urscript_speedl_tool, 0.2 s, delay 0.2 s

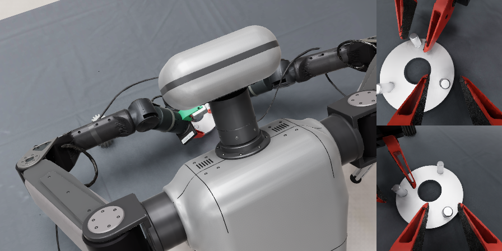R 69 1157 711, -77 64 4, 7 2 100, 47. L 22 1158 632, 57 77 28, 45 -1 -89, 48. Camera 1188, 0 88 48, 100 0 0

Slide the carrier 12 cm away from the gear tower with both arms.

speedl(in_tool([0.072, 0.047, -0.083, 0.00, 0.00, 0.00]), a=5) # right
rq_move(125) # right
speedl(in_tool([0.043, 0.029, -0.107, 0.00, 0.00, 0.00]), a=5) # left
rq_move(125) # left
